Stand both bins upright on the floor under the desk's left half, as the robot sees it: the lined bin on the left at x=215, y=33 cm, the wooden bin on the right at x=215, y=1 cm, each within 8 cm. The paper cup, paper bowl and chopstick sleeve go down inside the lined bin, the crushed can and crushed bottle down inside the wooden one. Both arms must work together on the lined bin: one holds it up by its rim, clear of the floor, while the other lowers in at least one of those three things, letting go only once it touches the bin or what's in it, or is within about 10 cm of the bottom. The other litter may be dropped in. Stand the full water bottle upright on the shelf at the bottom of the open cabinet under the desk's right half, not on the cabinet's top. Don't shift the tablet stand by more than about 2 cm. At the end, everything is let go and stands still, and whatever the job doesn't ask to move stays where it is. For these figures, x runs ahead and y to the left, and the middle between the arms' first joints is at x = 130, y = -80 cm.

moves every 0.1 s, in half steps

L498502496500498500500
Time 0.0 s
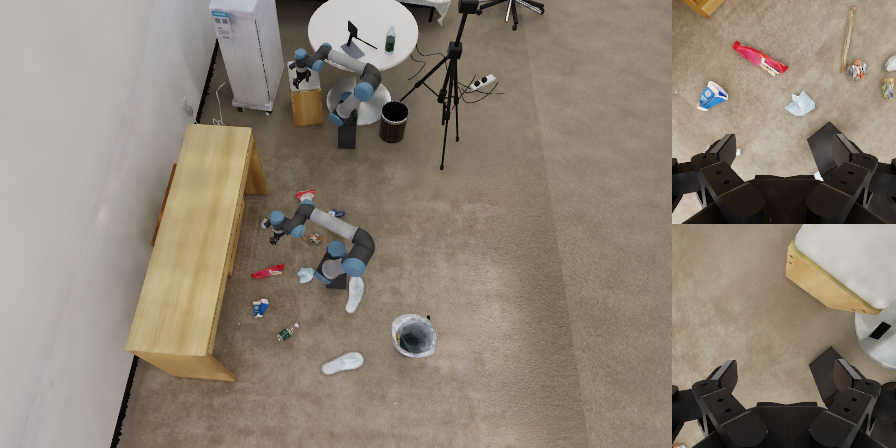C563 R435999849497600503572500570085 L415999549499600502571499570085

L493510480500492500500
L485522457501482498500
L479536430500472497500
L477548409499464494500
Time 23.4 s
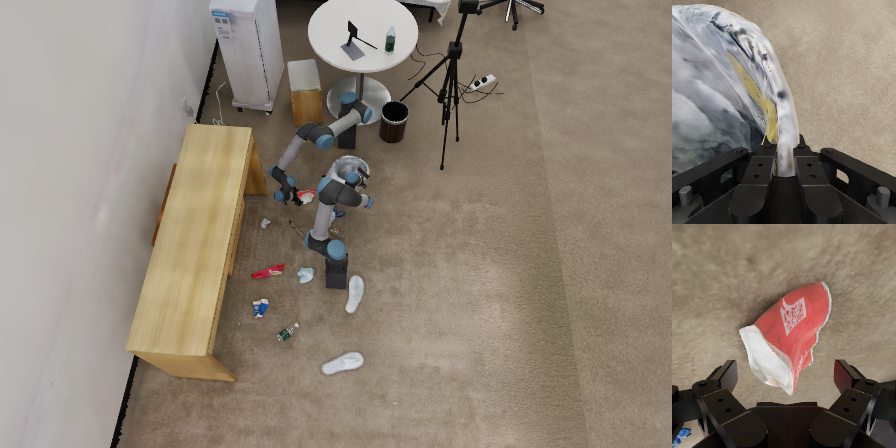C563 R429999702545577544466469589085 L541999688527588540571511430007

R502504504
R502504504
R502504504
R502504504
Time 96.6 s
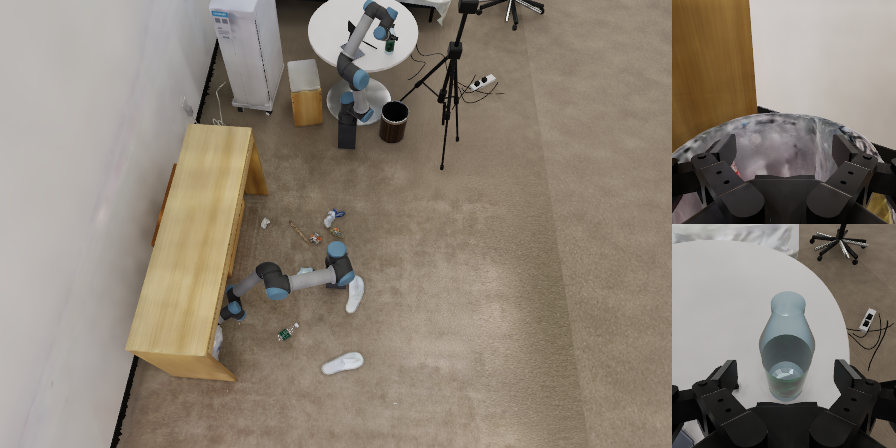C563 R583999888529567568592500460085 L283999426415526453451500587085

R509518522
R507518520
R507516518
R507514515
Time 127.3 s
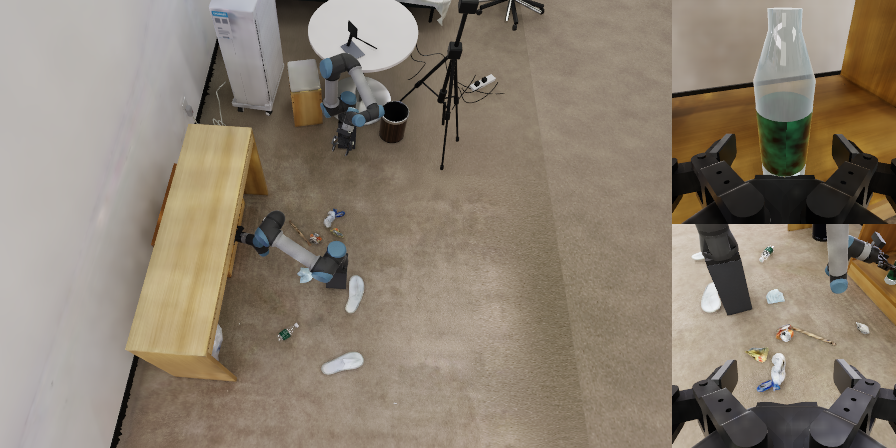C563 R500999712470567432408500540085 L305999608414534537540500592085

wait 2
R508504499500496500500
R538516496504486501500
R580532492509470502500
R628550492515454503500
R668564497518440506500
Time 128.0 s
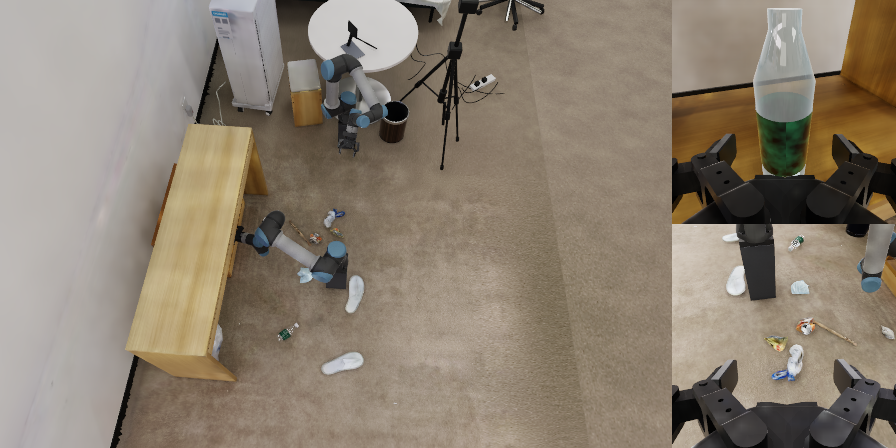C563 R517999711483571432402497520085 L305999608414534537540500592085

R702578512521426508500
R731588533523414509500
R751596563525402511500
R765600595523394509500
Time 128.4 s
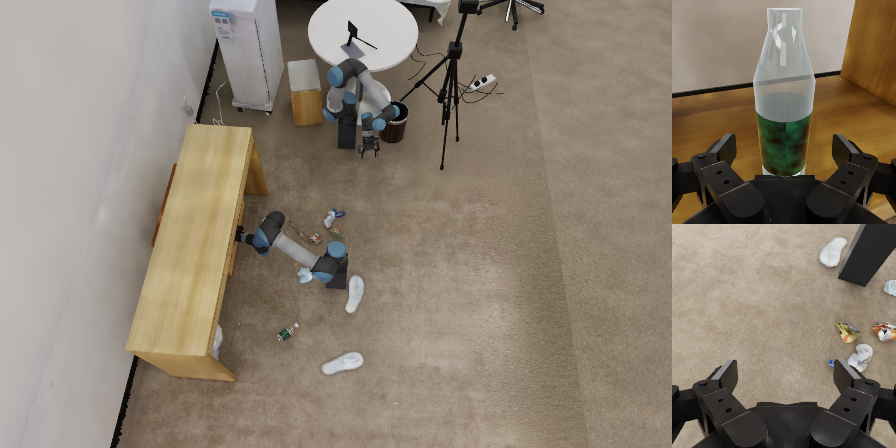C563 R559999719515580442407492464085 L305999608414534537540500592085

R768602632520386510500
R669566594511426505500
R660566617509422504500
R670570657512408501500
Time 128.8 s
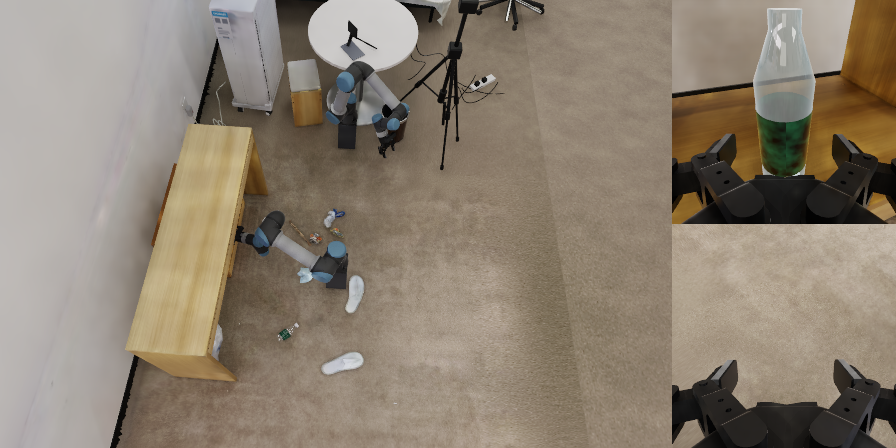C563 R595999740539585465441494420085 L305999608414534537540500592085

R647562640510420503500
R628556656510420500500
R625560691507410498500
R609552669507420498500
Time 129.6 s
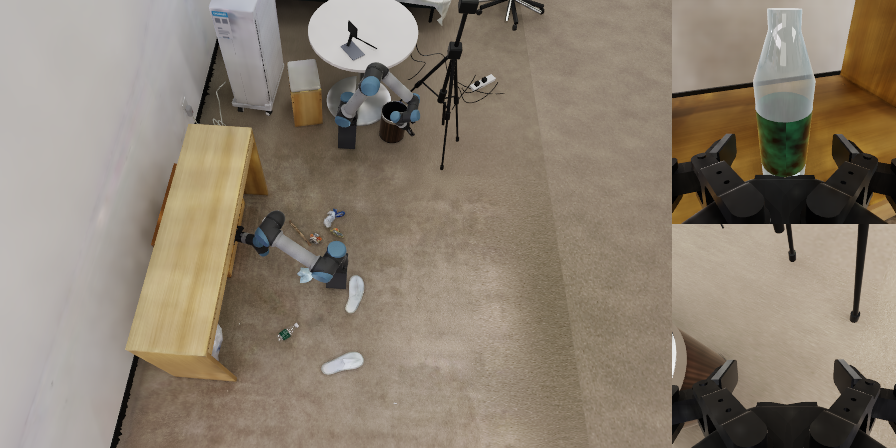C563 R635999810549582530548503413085 L305999608414534537540500592085

R518540732512408484500
R497532704512418484500
R484526674511432485500
R478520638511444488500
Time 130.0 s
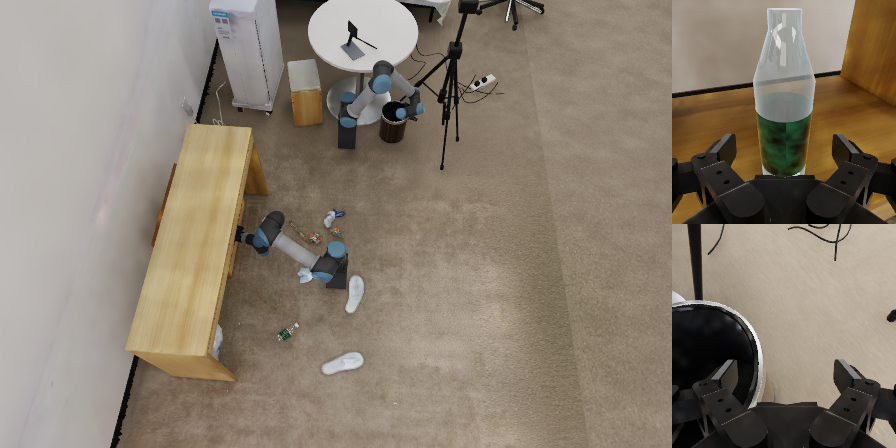C563 R635999847535574558585502447085 L305999608414534537540500592085

R478514601509460492500
R486510559506476495500
R494506525504490498500
R498504506
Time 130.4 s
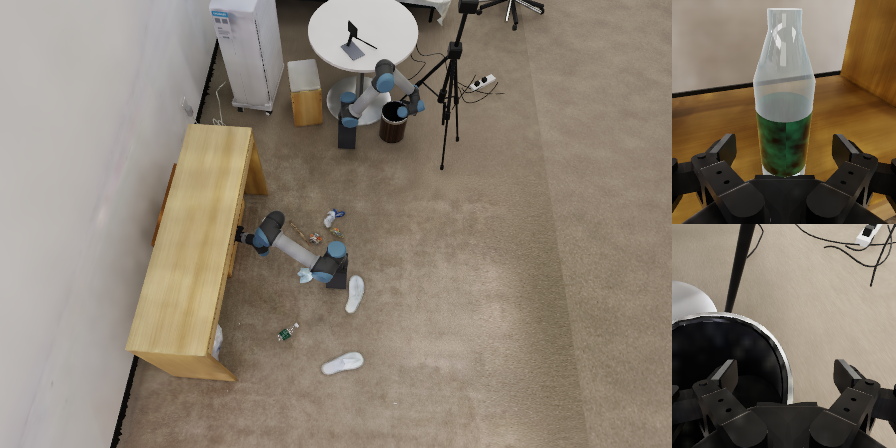C563 R633999857528571565592500460085 L305999608414534537540500592085

R497504500
R500504500
hold
hold
hold
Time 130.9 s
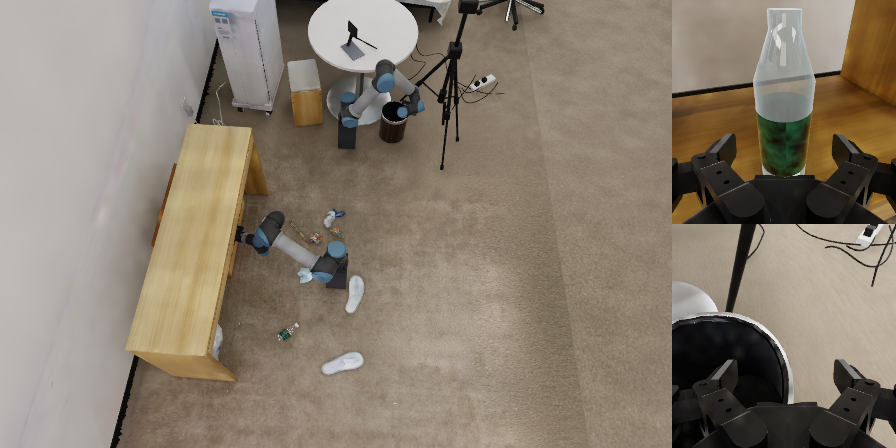C563 R633999857528570565592500460085 L305999608414534537540500592085

hold
hold
R498512499500500500476
R500524497500500500476
R500534497500500500476
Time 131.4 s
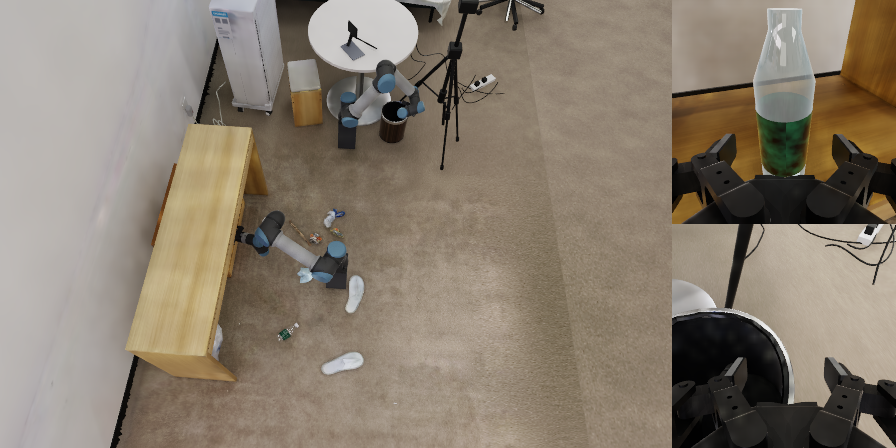C563 R633999857528570565592500460069 L305999608414534537540500592085

R501532498500500500491
R501530498
R498526499
R498524499
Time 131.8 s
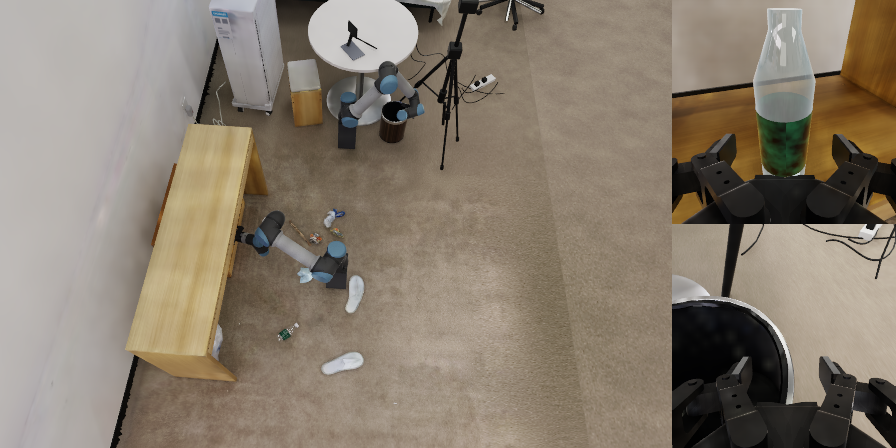C563 R633999857528570565592500460060 L305999608414534537540500592085

R498520499
R500520497
R500518497
R500516500
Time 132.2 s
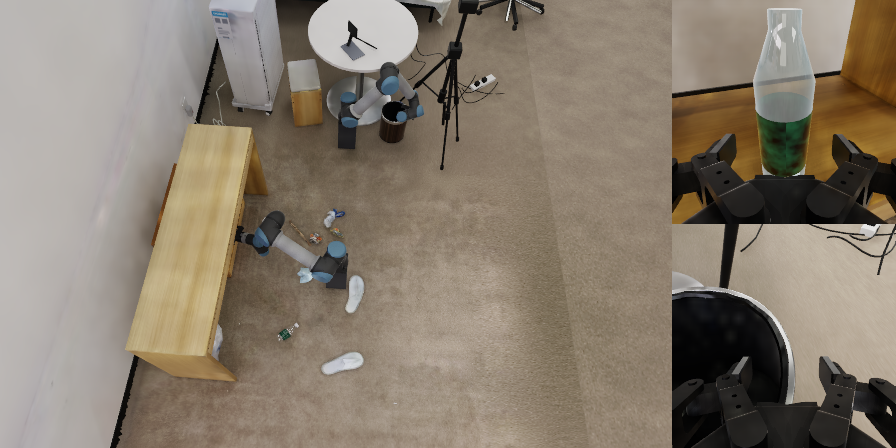C563 R633999856528570565592500460060 L305999608414534537540500592085

R500514500
R500514500
R498514499
R498512499
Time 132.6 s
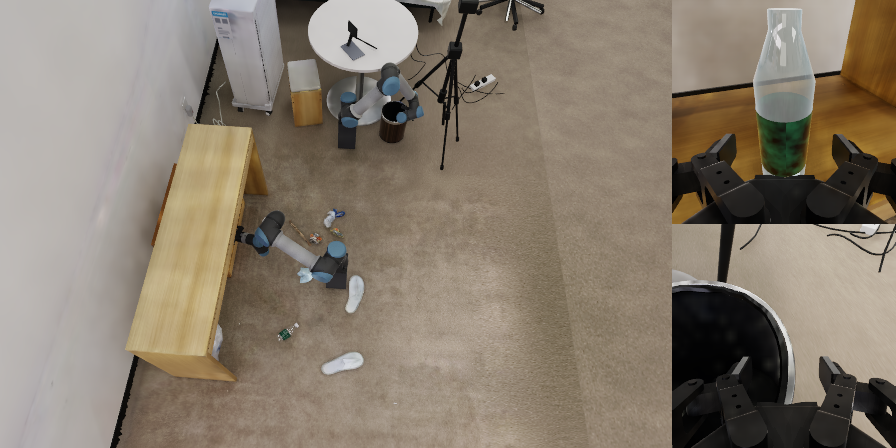C563 R633999856528570565592500460060 L305999608414534537540500592085

R498510499
R500508500
R500508500
R500508500
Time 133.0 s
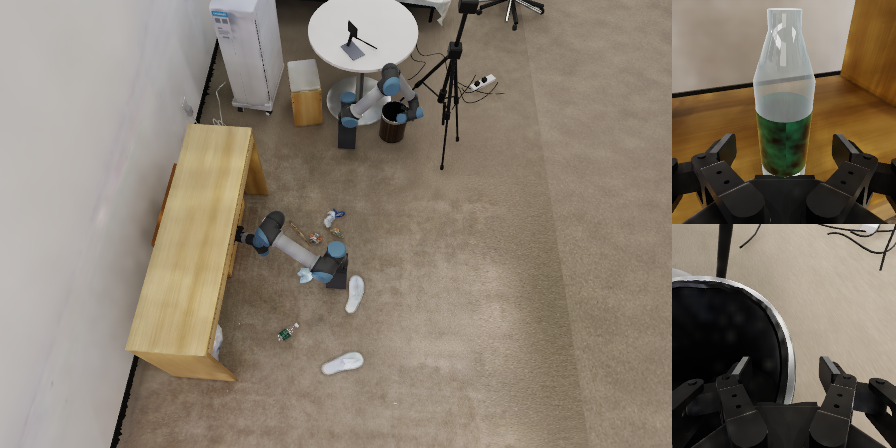C563 R633999856528570565592500460060 L305999608414534537540500592085

R500506500
R500506500
R500506500497500500500
R500506500
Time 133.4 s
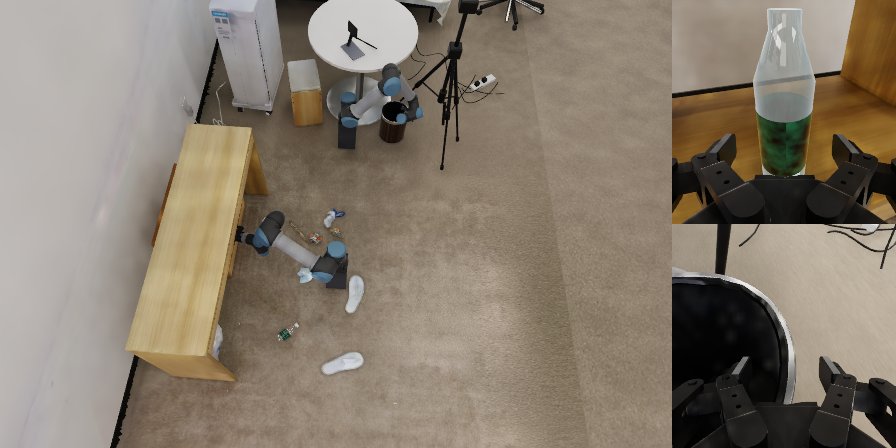C563 R633999856528571565592500460060 L305999608414534537540500592085

R500506500
R500506500
R500506500
R500506500
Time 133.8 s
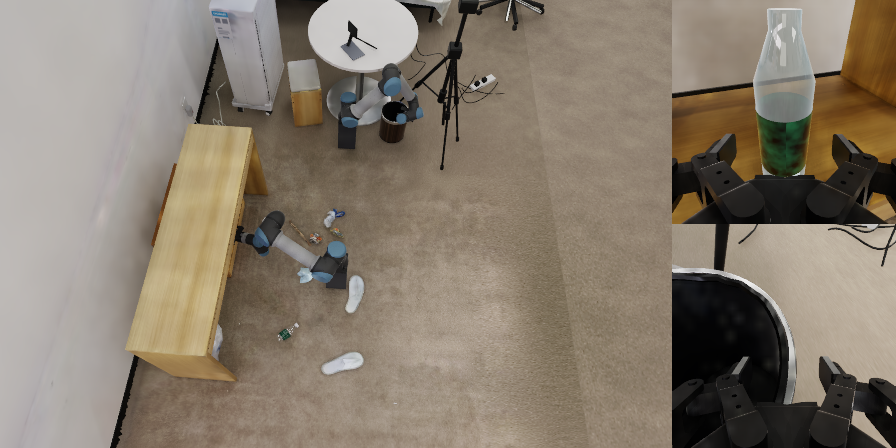C563 R633999856528571564592500460060 L305999608414534537540500592085

R500506500
R501506498
hold
hold
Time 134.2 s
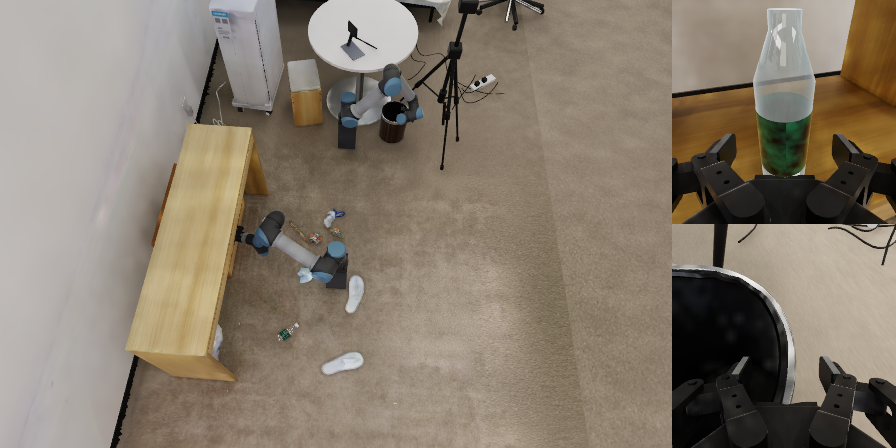C563 R633999856528571564592500460060 L305999608414534537540500592085

hold
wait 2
R500500500500500500460
R500500500500500500460
R500500500500500500460
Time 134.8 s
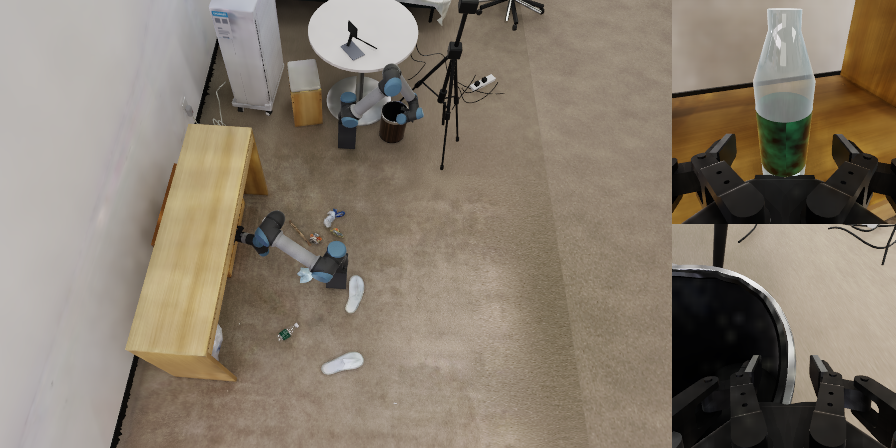C563 R633999856528571564592500460036 L305999608414534537540500592085

R500500500500500500460
R500500500500500500472
R500500500500500500482
R500500500500500500490
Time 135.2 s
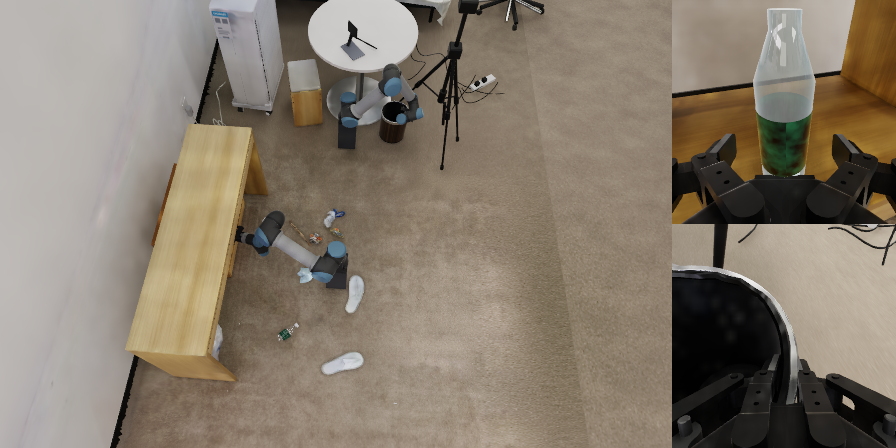C563 R633999856528571564592500460011 L305999608414534537540500592085

R500500500500500500490
R500500500500500500490
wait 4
R500480500
R500460500
R500422500
R500398500
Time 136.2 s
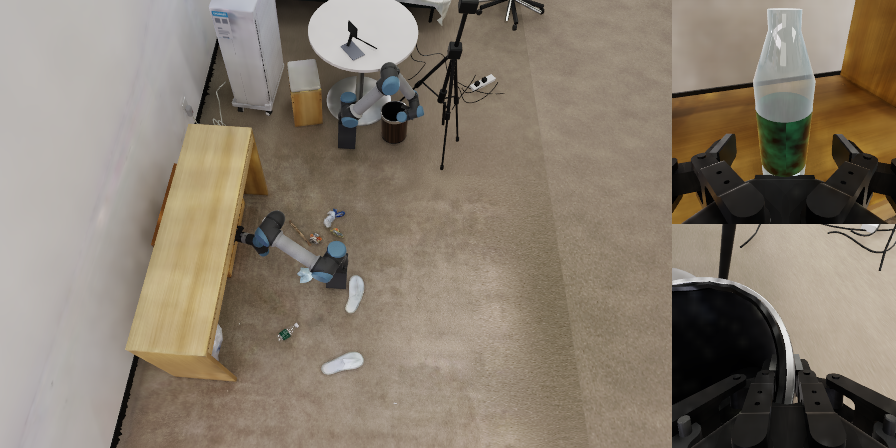C563 R633999856527572564592501460012 L305999608414534537540500592085

R502374501
R502366501
R502408501
R502456501
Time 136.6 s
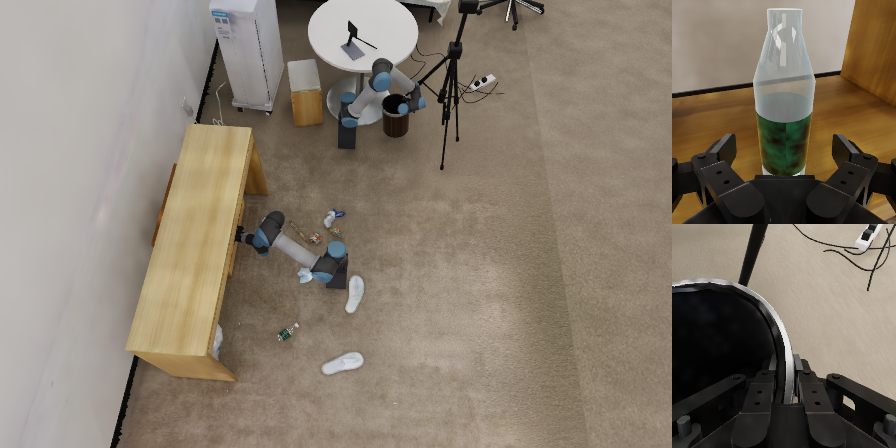C563 R633999856528571564592500460012 L305999608414534537540500592085

R502494501
R502494501
R502496501
R500496500
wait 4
R502498487500506500490
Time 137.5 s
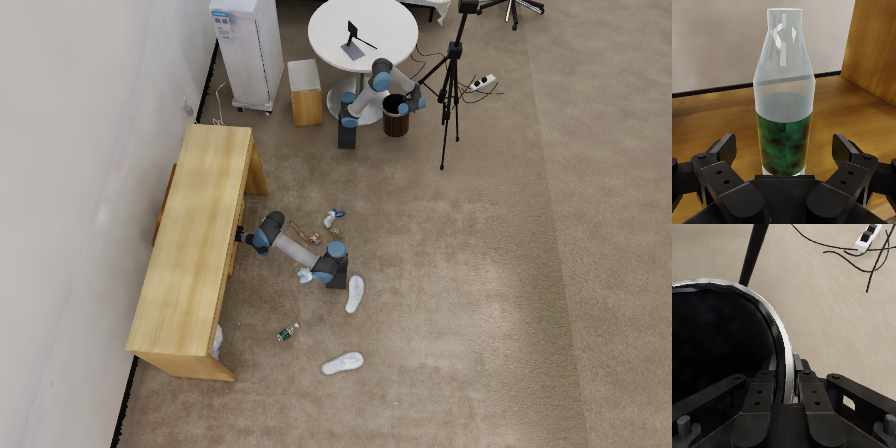C563 R633999856528571564592500460012 L305999608414534537540500592085

R509490447496518502490
R516480390495536504490
R515470327491556506490
R503460279490572507490
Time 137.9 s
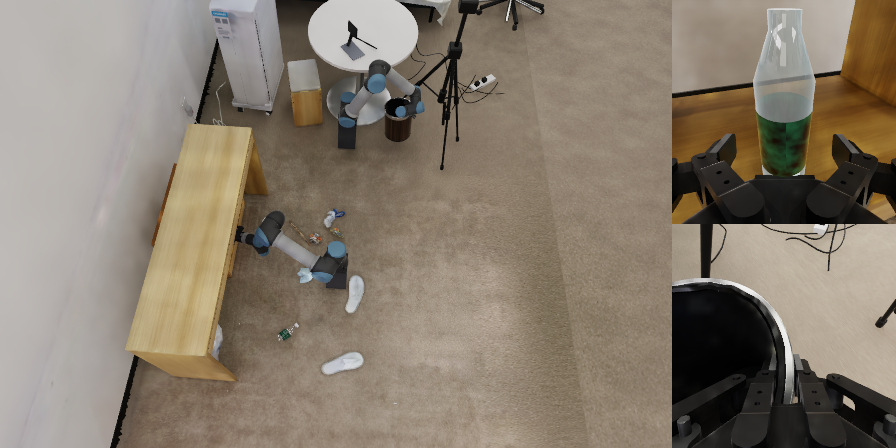C563 R635999834541574553579501438012 L305999608414534537540500592085

R477450240486586509490
R444442218487594511490
R407436208488600509490
R428458314494564505490
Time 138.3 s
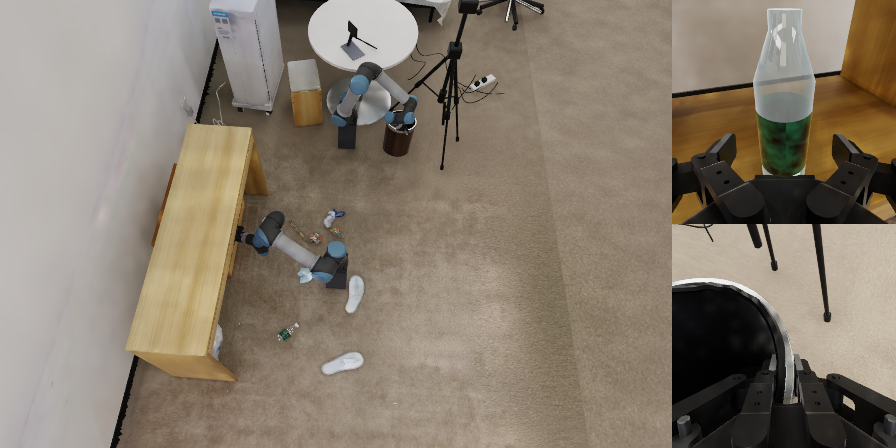C563 R624999785557580518533498405012 L305999608414534537540500592085

R406456324492564504490
R374450316494572505490
R317432269491596506490
R315436310492588504491
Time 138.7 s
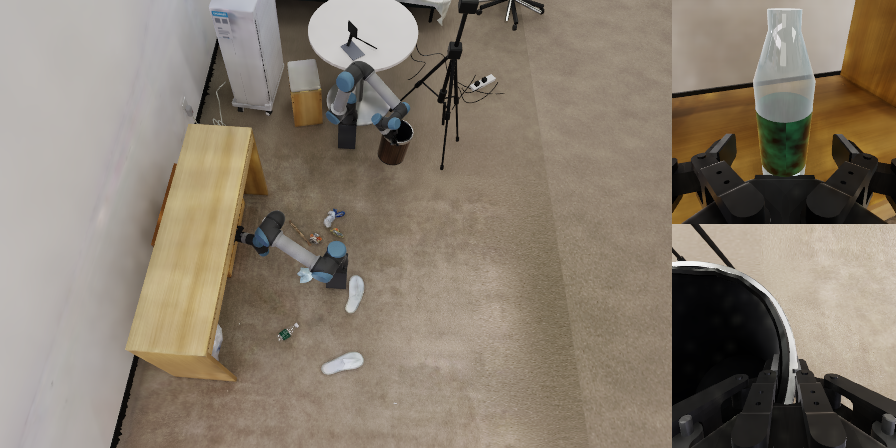C563 R600999751556582487485494401009 L305999608414534537540500592085

R329444355493574502491
R361456398494556501491
R409472441497534500491
R460488473497516500491
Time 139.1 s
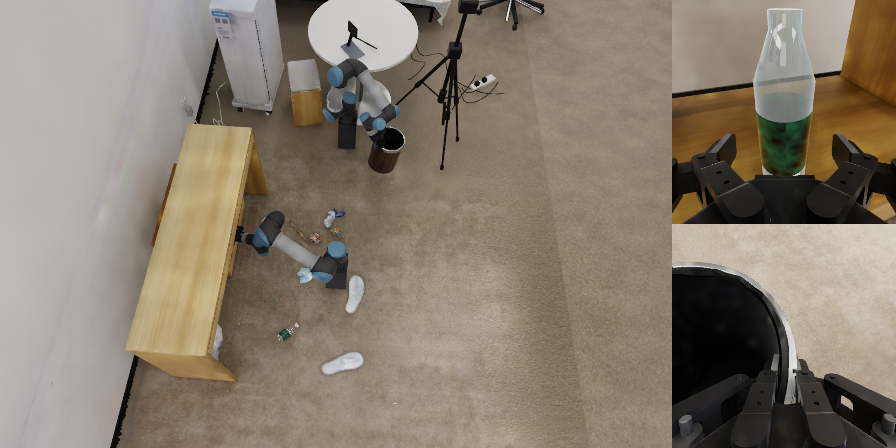C563 R577999734547582468455492411009 L305999608414534537540500592085

R490498493
hold
hold
hold
R491502488500504500491
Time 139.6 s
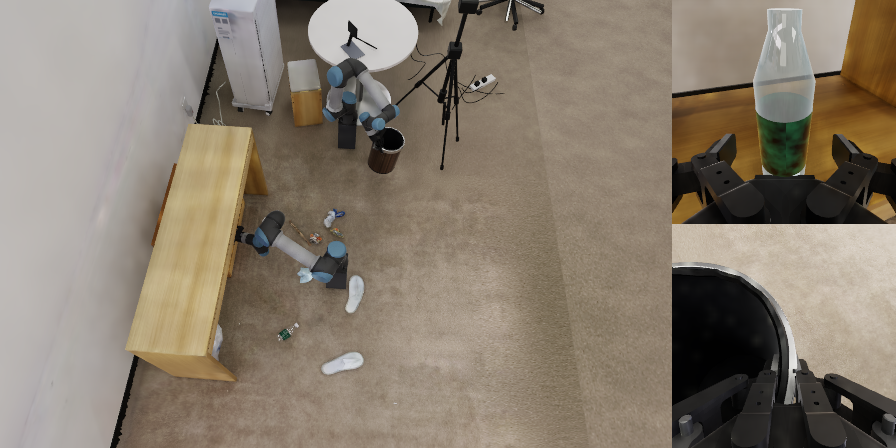C563 R576999733547582467453491412009 L305999608414534537540500592085

R469508465500514497491
R430518429501530496491
R390530397500546493491
R346542372500560490491
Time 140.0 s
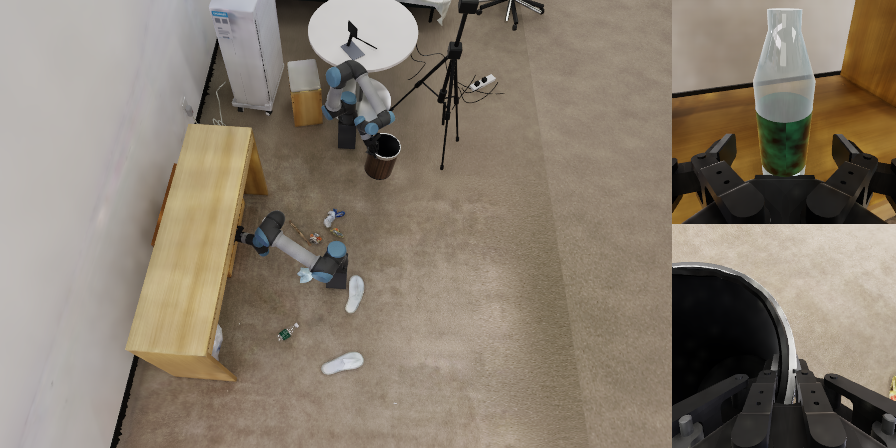C563 R562999720542580458436493423009 L305999608414534537540500592085

R303550363498570489491
R261556366499578487491
R226562383498584486491
R200566409496586485491
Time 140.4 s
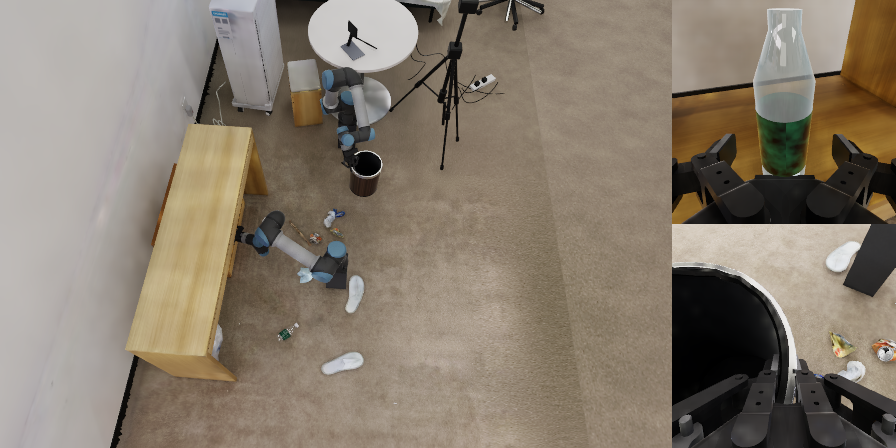C563 R518999697523577440407500463009 L305999608414534537540500592085

R303544450496556492491
R298544471494554491491
R273548488493558490491
R297544493494550491489
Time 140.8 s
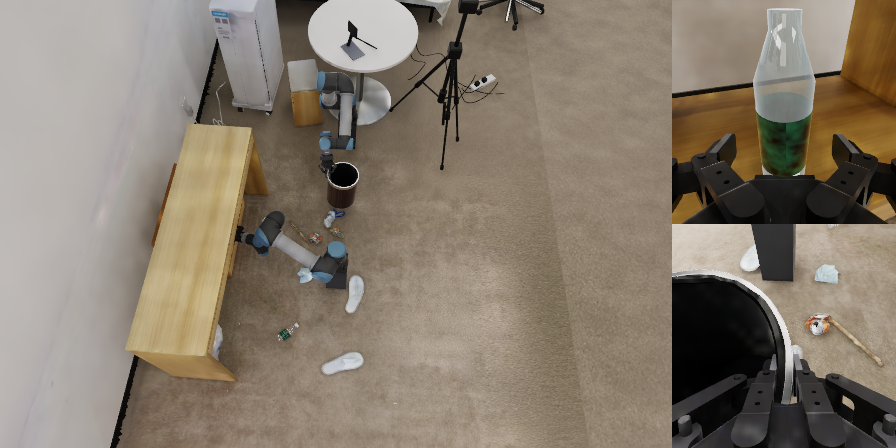C563 R477999692504573432400505500011 L305999608414534537540500592085

R313540512495546494490
R312542526495546494489
R270550542492556491488
R326540541493542492490
